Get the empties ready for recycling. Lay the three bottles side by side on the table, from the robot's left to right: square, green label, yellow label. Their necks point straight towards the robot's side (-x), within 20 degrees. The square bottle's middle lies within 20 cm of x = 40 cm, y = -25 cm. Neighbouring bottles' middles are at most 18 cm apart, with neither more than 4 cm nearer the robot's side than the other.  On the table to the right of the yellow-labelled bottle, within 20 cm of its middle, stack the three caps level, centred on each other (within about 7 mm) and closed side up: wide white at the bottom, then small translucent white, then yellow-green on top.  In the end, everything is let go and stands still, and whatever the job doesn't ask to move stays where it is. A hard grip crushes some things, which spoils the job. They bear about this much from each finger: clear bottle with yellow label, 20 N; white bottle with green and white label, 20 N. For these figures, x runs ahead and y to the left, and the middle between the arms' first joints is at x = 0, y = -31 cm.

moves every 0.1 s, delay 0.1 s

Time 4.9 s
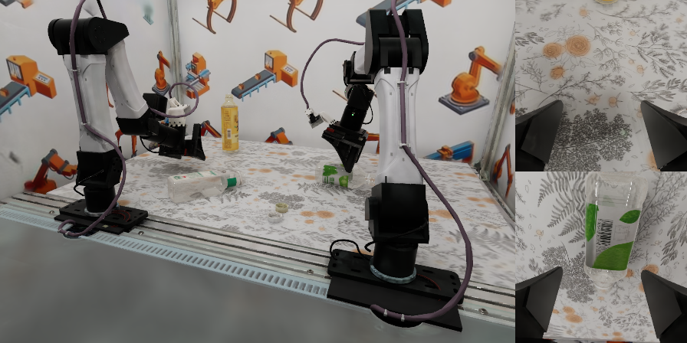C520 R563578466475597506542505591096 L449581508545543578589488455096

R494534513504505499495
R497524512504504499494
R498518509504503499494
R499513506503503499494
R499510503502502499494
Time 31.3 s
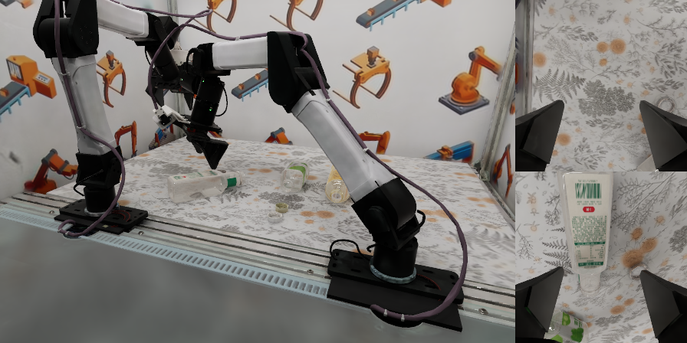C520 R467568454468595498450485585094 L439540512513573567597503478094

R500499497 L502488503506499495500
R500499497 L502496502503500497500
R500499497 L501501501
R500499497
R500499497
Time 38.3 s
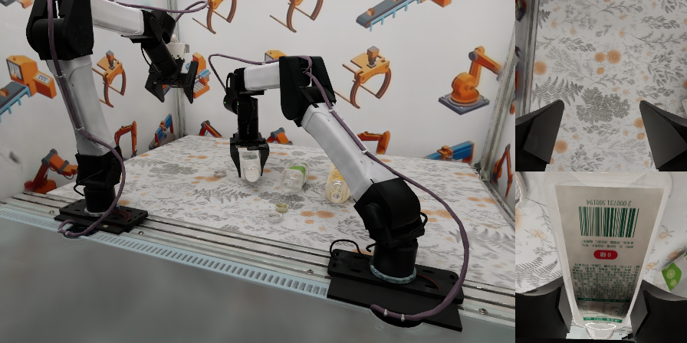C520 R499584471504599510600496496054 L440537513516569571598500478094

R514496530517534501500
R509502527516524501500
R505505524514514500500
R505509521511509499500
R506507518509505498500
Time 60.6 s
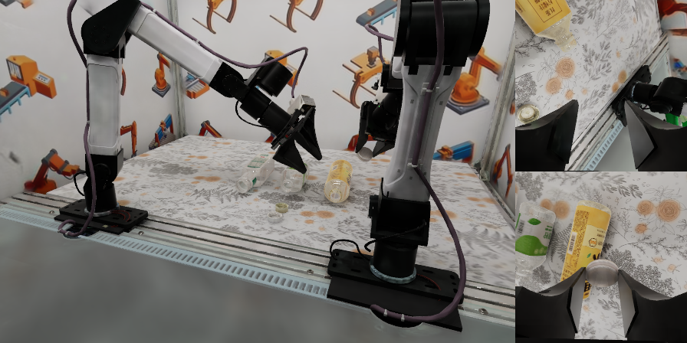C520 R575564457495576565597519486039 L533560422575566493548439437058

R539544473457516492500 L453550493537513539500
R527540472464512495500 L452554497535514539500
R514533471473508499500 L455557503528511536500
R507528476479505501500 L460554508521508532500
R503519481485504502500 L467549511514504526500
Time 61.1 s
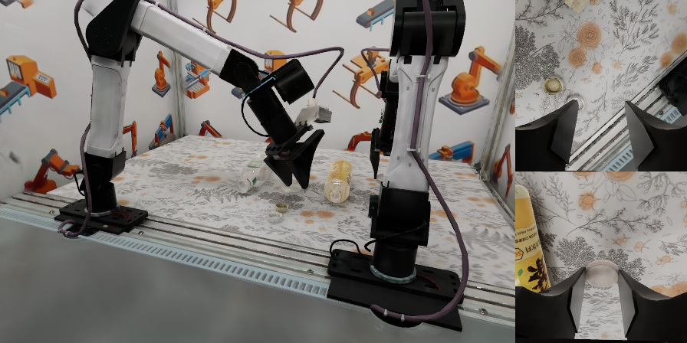C520 R585580453507595531596502470039 L524571416551585510549480415058

R502513486489503502500 L472545511510503522500
R502506489492503502500 L477538508507502518500
R502503491494503502500 L480532506505502516500
R502502492494503502500 L482525505504502513500
R501501492494503502500 L483520504504502512500
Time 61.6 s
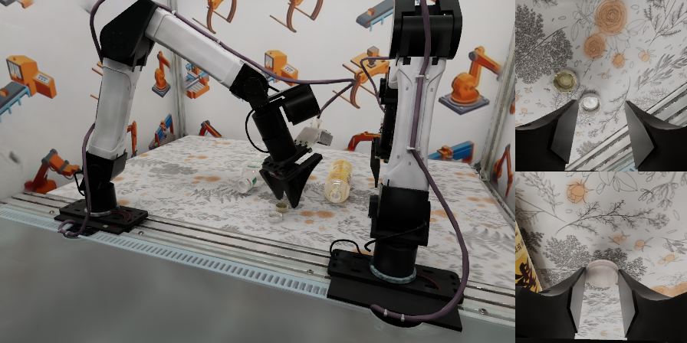C520 R585583452507596527595501470039 L521579417541590514550490414058

R501501492494503502500 L483518504504502511500
R501502491494503502500 L483518504504502511500
R501502490494503502500 L482519504503502511500
R501502490494503502500 L482519504503502511500
R501502490494503502500 L482519503503502511500
R500502490494503502500 L482519503503502511500
R500502490494503502500 L482519503503502511500
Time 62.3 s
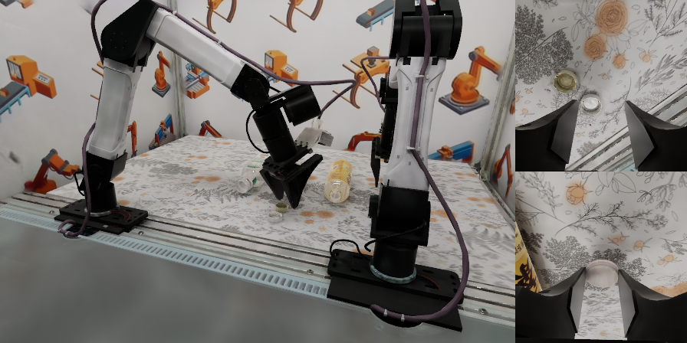C520 R585583452507596526595501470039 L521579417541590514550491414058

R500502491495502501500 L482519504503502511500
R500501493495502501500 L482519504503502511500
R500501493496502501500 L484517503503501510500
R500501493496502501500 L485515503503501509500
R500502493496502501500 L486514503502501509500
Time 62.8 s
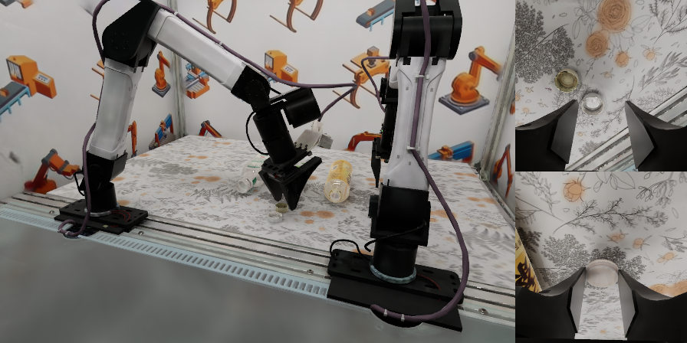C520 R586583451507597525595501469039 L520580417539591515549493413058

R500502493496502501500 L486514503502501509500
R500501494496502501500 L487514502502501508500
R500502494496502501500 L488513502502501508500
R500502494496502501500 L488513503502501508500
R500502494496502501500 L488512503502501507500
R500502493496502502500 L488512502502501507500
R500501494496502502500 L488512502502501507500
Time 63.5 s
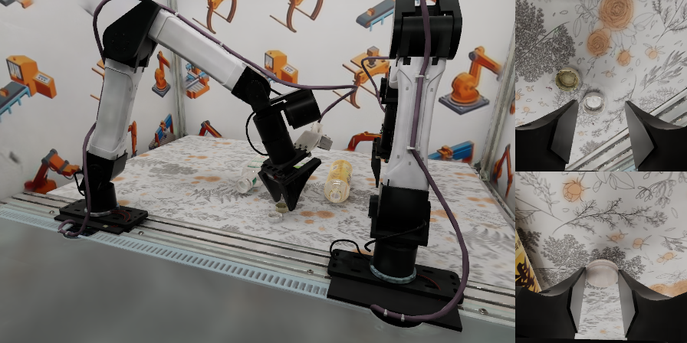C520 R586583451507597525595501469039 L519580418538591515550493413058

R500501494496501501500 L488512502502501507500
R499500495497501501500 L488512502502501507500
R499500496 L488512502502501507500
R499500496 L489512502502501507500
R499500496 L490510502501501506500
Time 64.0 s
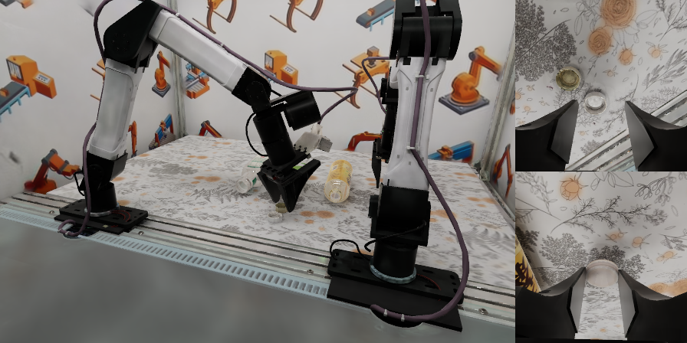C520 R586583451507597524595501469039 L518582418535592516549496413058

R499501496 L491508502501500505500
R499500496 L492506502501500505500
R499501496 L491508503502500506500
R500500497 L490509503502500506500
R500501497 L493506502501500504500
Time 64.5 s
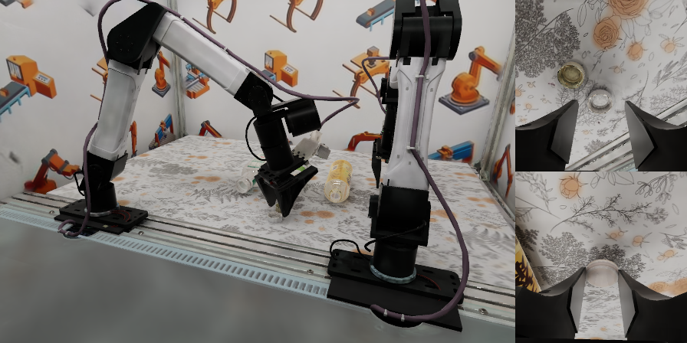C520 R586583450507597523595501468039 L516584418531594516549499413058

R500500497 L496502502
R500501497 L499499501500500500500
R500501497 L501497500
R500501497 L503495499499500498500
R500501497 L505493499499500496500
R500501497 L505493499499500497500
R500500498 L504494499499500497500
L504494499499500497500
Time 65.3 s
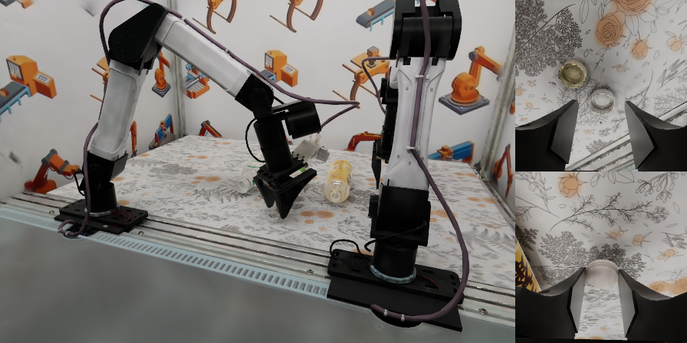C520 R586583450506597522595501468039 L515585418530594517549500413058

L504494499499500497500
L504494499499500497500
L504494499499500497500
L504494499499500497500
L504494499
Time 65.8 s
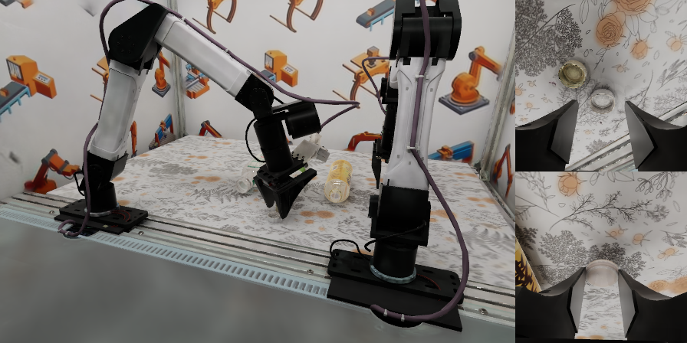C520 R586583450506597521595501468039 L515585418530594517549500413058

L504494499
L504494499
L503494499
L502495499
L502496499
L501498499
hold
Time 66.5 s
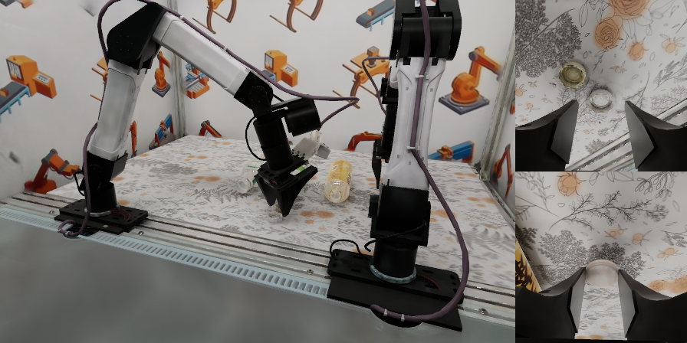C520 R586583450506598521595501468039 L516584418532593517549499413058

hold
R500502499 L500501499
R500503499 L499502499
R499506498498500501500 L498507499499500502500
R499510498 L496512498500500503500
R498512497497500501500 L494516498500500504500
R499512498497500501500 L493521498500500506500
R499510498 L492522498500500506500
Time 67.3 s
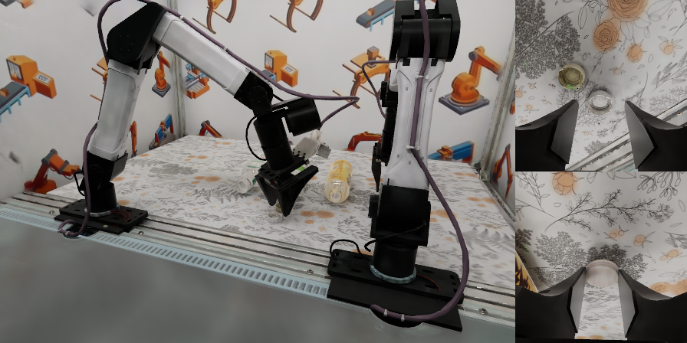C520 R585586449505598518595501468039 L517584418533593517549498413058

R499508499498500501500 L491524498500500507500
R499504500 L491524498500500507500
R500502501 L491524498500500507500
L491522498500500507500
L491522498500500506500
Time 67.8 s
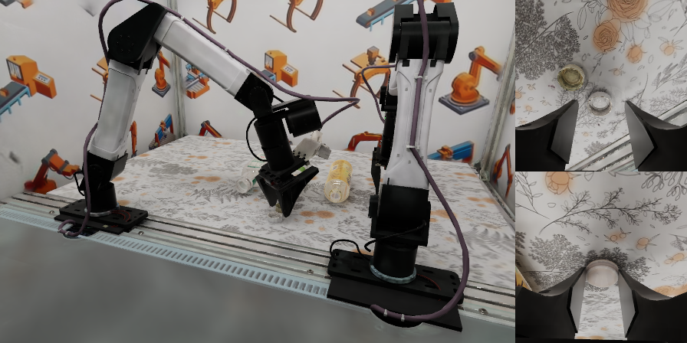C520 R585588449505599516595501467039 L517584418533593517549498413058

L491522498500500506500
L491522498500500506500
L490522498500500507500
L490522498500500507500
L490519498500500506500
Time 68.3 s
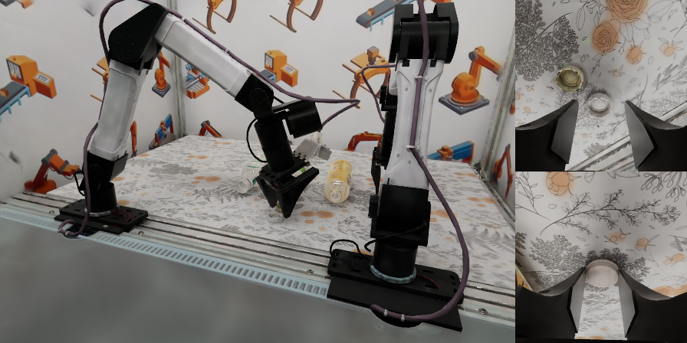C520 R585588449505599516595501467039 L517586418532593517549499413058

L491515499500500505500
L492514499500500505500
L493513499500500504500
L493513499500500504500
L493513499500500504500
L493512499500500504500
L494512499500500504500
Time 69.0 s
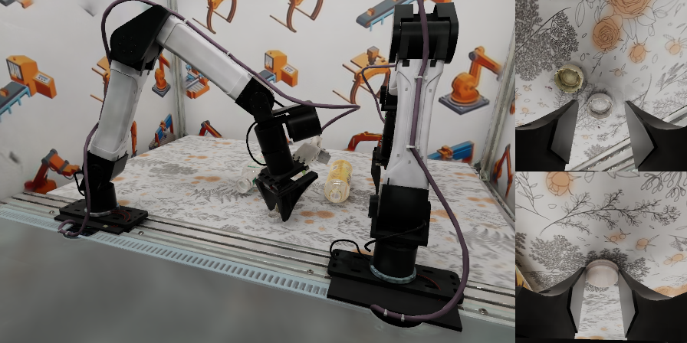C520 R585588449505599516595501467039 L516587418531594517549499413058

L494511499500500504500
L495510499500500504500
L495510499500499504500
L495509499500499504500
L495509500500500503500
L496508500500500503500
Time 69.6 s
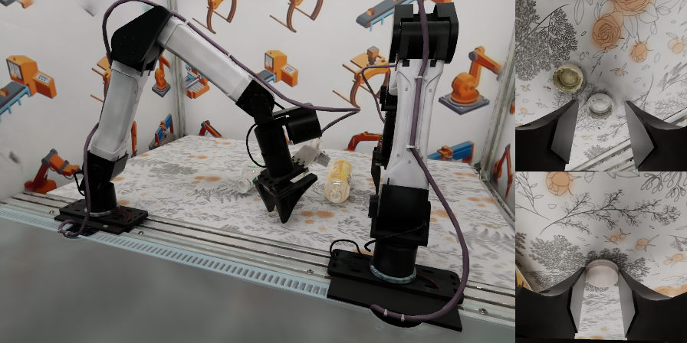C520 R585588449505599516595501467039 L516588418530594517549500413058

L496508500500500503500
L496508500500499503500
L496508500500499503500
L496508500500499503500
L496508500500500503500
L496508500500500503500
L496507500
L496505500
L496505500
R499502499 L496505500
R499502498 L496505500
R499503498 L496505500
R499504497498500500500 L496505500
R499504498498500500524 L497505500500499502495
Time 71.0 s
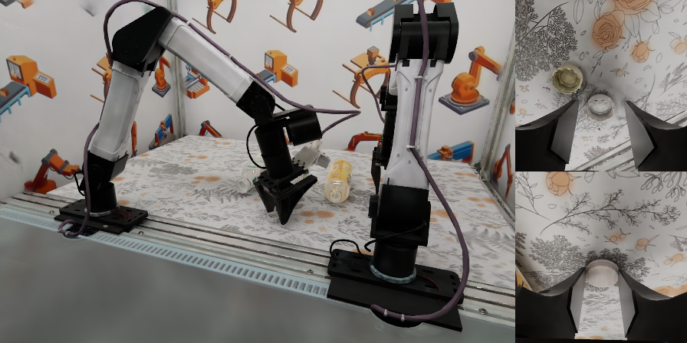C520 R585588449505599516595501467039 L515588418529594517549500413058

R499504498499500501524 L497503500500500502495
R499502499500500500515 L498502500499500501490
L498501500500500501490
L498501500500500501490
L498501500500499501490
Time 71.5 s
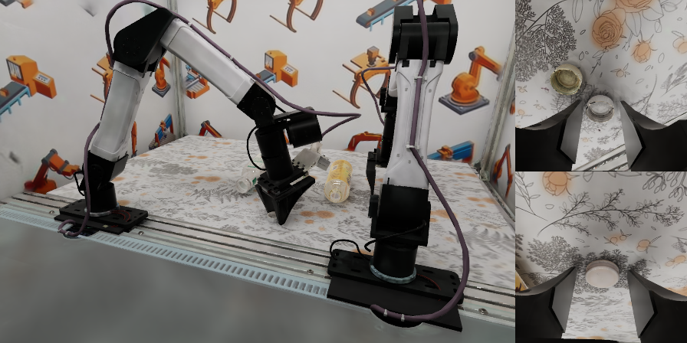C520 R585589448504599515595501467062 L515589418528594516549501413044

L498501500500499501490
L498501501500500501490
L498501501500500501490
L498501501500500501490
L498501501500500501490
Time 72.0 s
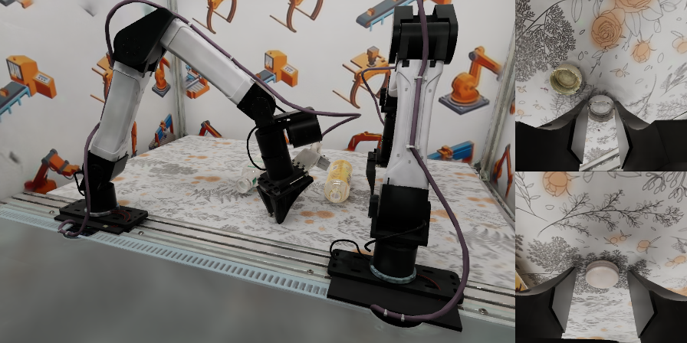C520 R585589448504599515594501467062 L515589418528594516549500413031

L498501501500499501495
L498501501500499501495
L498501501500500501495
L498501501500500501505
R500494500501500500500 L499496501500500500500
R501490501503500499500 L500491501500499498500
R502477504507500498500 L502478501500499494500
R502464507511500496500 L505465501499499491500
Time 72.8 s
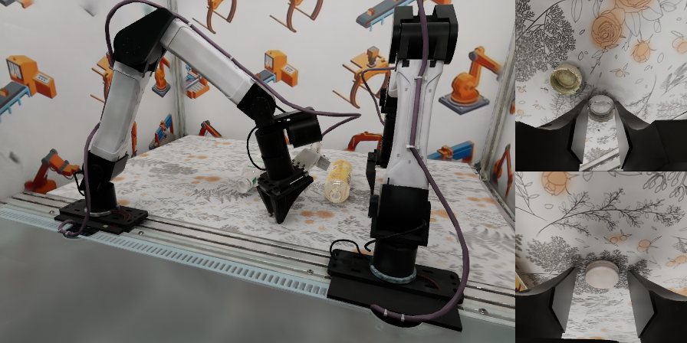C520 R585589448504599515594501467062 L515589418528594516549500413031

R502450511517499495500 L508452504495497484500
R500444512520499495500 L512441507491494478500
R489446509527495498500 L513440514482488472500
R479449509533492502500 L518443522474482467500
R463452508541485506500 L520447528467480463500
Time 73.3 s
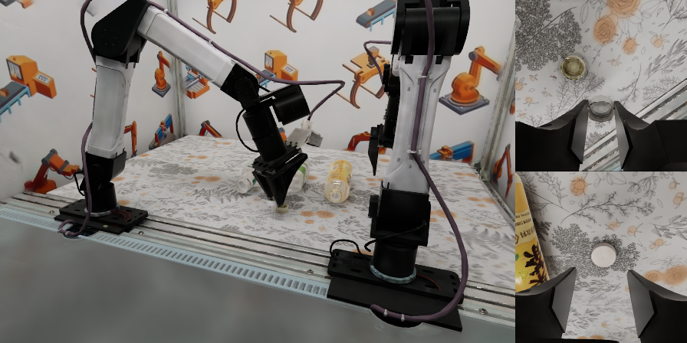C520 R583571448508592539595505469062 L515577421544589509555480419031

R455448514548480508500 L524445528463480459500
R448445517553474508500 L528438526460485454500
R446440521556470507500 L531430527460488450500
R444435521557465505500 L532420531461494446500
R443431519558463502500 L531412534463499443500
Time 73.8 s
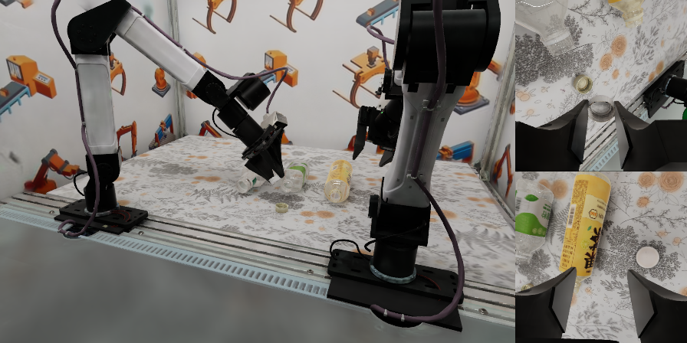C520 R565559445484558580596526500062 L517569436576564491556428460031

R442427516558460498500 L529403537468508442500
R440424511558459496500 L525403539474515443500
R438421507557458492500 L518413530483519452500
R436420502557457489500 L514415522491520458500
R440431501550462488500 L510422508500517466500
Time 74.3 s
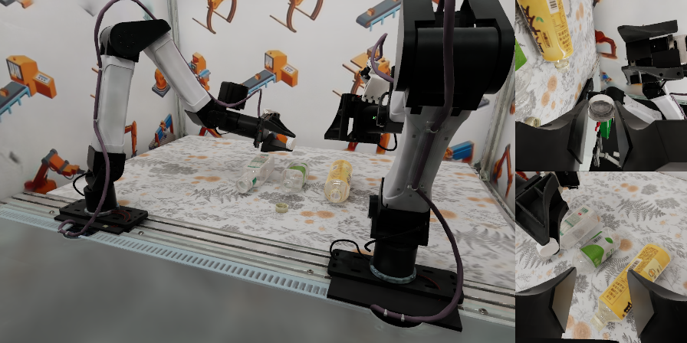C520 R548545448450512586586516548062 L526552452596515477514401494031

R444443500543467488500 L504438500504513475500
R453459503530477491500 L498458496505508484500
R462472509520485494500 L497471498505504489500
R475477512514492496500 L499479501505502492500
R485480514510496497500 L499481502504501493500
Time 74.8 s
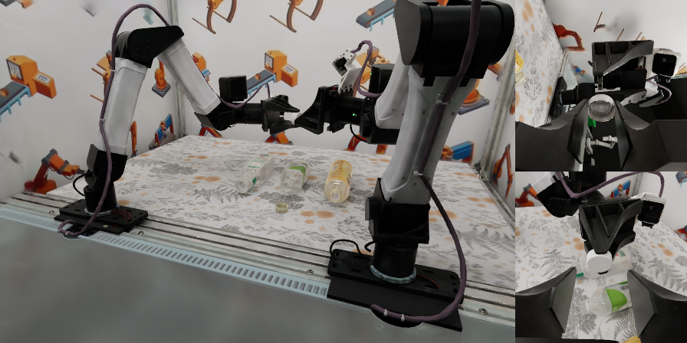C520 R527536448423492563564493577062 L529539453594495466493400496031

R493481512509499497500 L500482502504501493500
R498481510509501497500 L500483502505501493500
R499483509509501498500 L500483503505501493500
R500484508508501498500 L500484503505501494500
R500484508508501498500 L500484503505501494500
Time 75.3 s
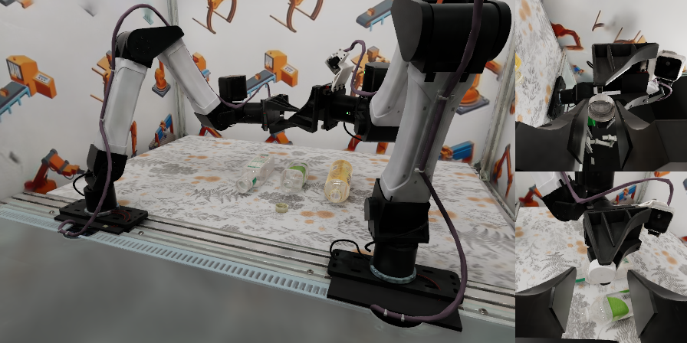C520 R526535449422492562562491578062 L528538453594494465492400496031

R500483508508501498500 L501484503505500494500
R500483508508501498500 L501484504505500494500
R499483508508501498500 L501484504505500494500
R499483508508501498500 L501484504505500494500
R499483508508501498500 L501484504505500494500
R500483507508501498500 L501484504505500494500
R500483507508501498500 L500485503504500494500
R500486506506500499500 L499489502503500495500
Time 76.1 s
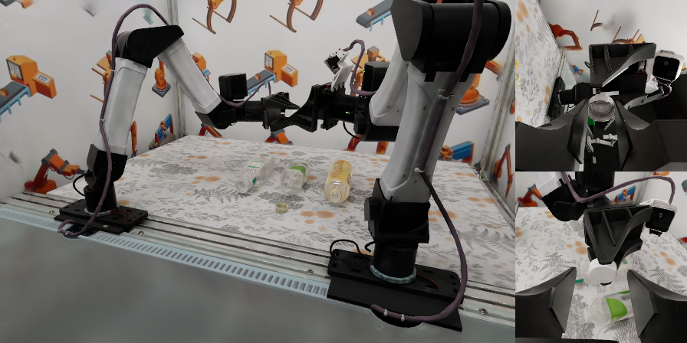C520 R526534450422491562563489577062 L529536453593492464489401494032

R500488505506500499500 L499493502502500497500
R500488505506500499500 L499496502
R500488505506500499500 L499496502
R500487505506500499500 L499497502
R500487505506500499500 L499497503
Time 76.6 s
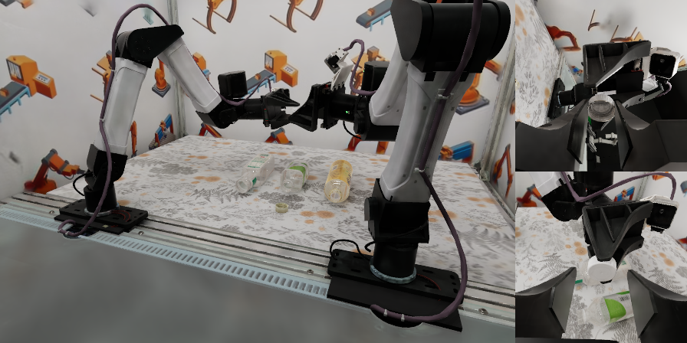C520 R526534450422491562563489577062 L529535453593491464487401492032

R500487504506500499500 L499497503
R500488504506500499500 L499497503
R500488504506500499500 L499497503
R500488504506500499500 L499497503
R500488504506500499500 L500497502
R500488504505500499500 L500498501
R500489504505500499500
R499488504505500499500
R499488505506500499500
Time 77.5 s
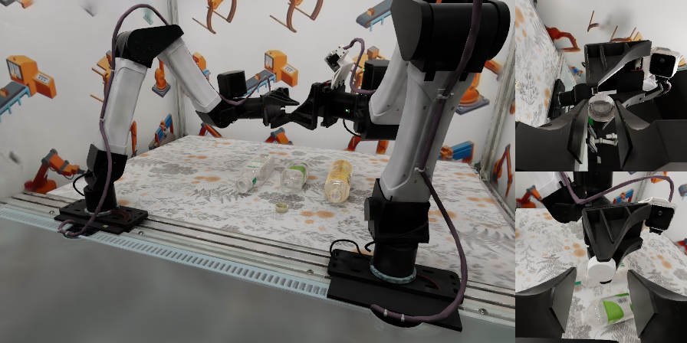C520 R526533451422491562563488577062 L529534453593490464487401492032

R499486505506501498500
R499485505507501498500
R499487505506501499500
R500489504505501499500
R500493502503500499500
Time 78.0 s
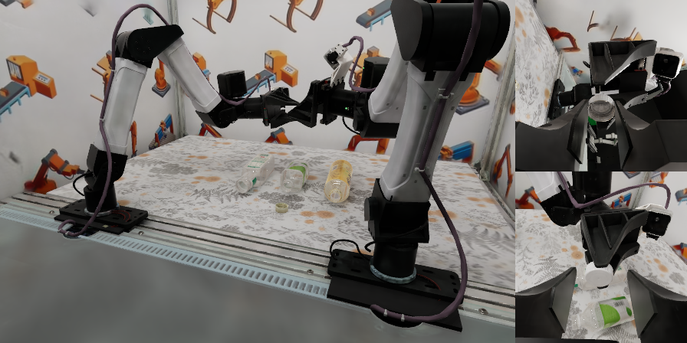C520 R526532451422489562563485576062 L529534453593490464487401492032

R500495501
R500497500501500500500
R500499500
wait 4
R500500499
R500501498
R500502497
R499503497
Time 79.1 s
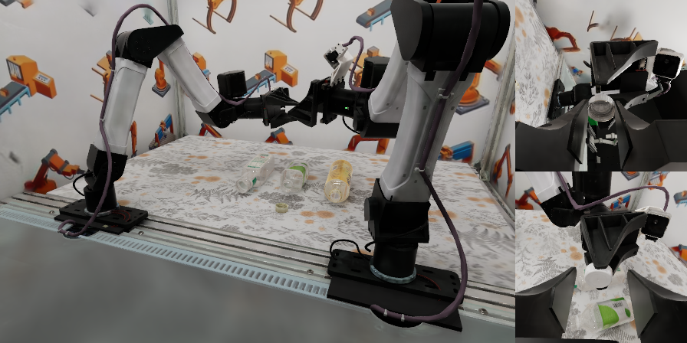C520 R526531451422488562563484576062 L529534453593490464487401492032

R499504497499500500495
R500504497499500500495
R500504497499500500490
R499504497499500500490
R499504497499500500490
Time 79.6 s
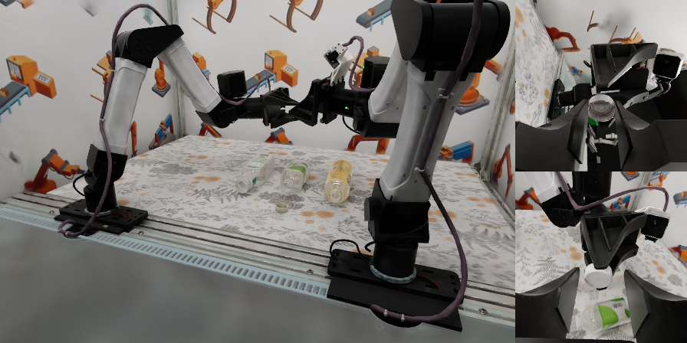C520 R526531451422488562563484576050 L529534453593490464487401492032

R500504497499500500490
R500504497499500500490
R500504497499500500490
R500504497499500500490
R501504498499501500490
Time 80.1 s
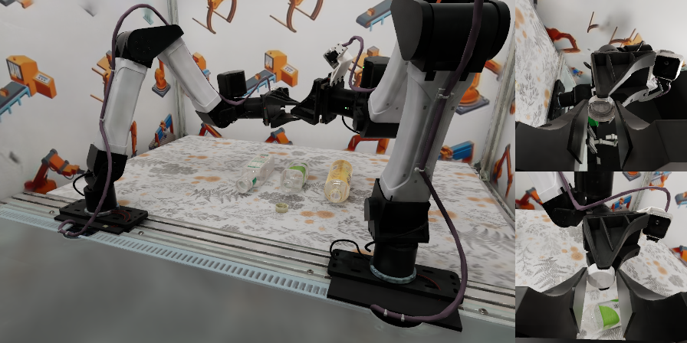C520 R525531451421488561562484577032 L529534454593490465487401492032

R501504498499501500490
R502503499499501500490
R502503499499501500495
R502503499499501500495
R501503498499501500495 L500500499500500500525
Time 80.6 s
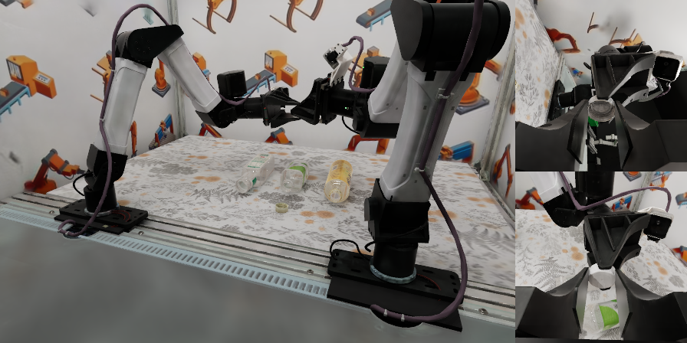C520 R525531451421488561562484577031 L529534454593490465487401492032

R501503498499501500505 L500500499500500500525
R501503499 L500500499500500500516
R502501499
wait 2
R504501496 L497500503
R508501493 L494500506
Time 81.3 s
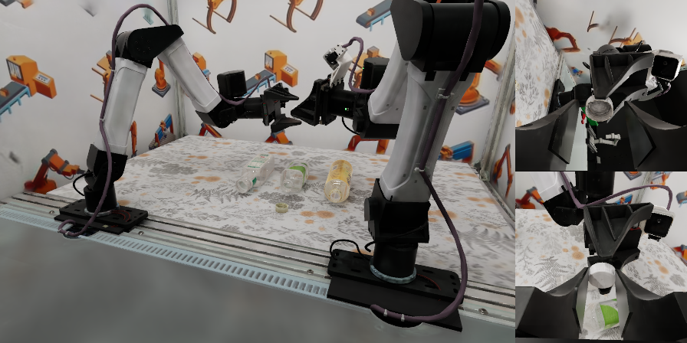C520 R525532451421489561562484577031 L529534454593490464487401492056

R518504490495505501500 L491502509501498502500
R528505487491508503500 L489505513502496503500
R537516489479516505500 L498514504506491509500
R543530492468521508500 L508522492511487516500
R548544497458527509500 L516532478519485524500
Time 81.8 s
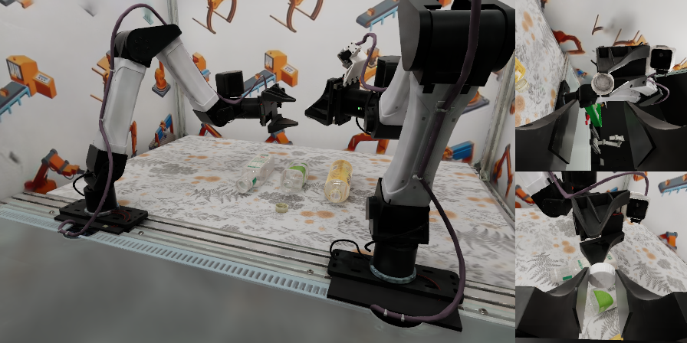C520 R537532448432493573574491567031 L527536456595496469492401487056

R554553501452533509500 L522543470525484530500
R556553502450535506500 L516556469530487536500
R558549500450536503500 L508562475534490539500
R560550496449535499500 L495560482538494539500
R561555493447534497500 L485555484540499539500
